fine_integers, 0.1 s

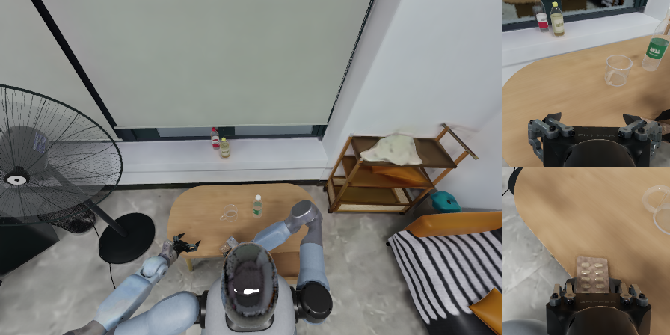R 344 119 22, 33 36 -87, 74 -67 0, 55. L 377 303 160, 70 -32 -64, -42 -91 0, 102. Camera -84 5 1325, 63 -3 -77, -4 -100 1
34402,11903,2179,-26106,-11570,-6879,5469,37697,30313,15971,26328,-5743,12263,10248

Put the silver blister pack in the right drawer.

34610,11956,4316,-26077,-11587,-6911,4461,37698,30317,15971,26328,-5746,12260,10316
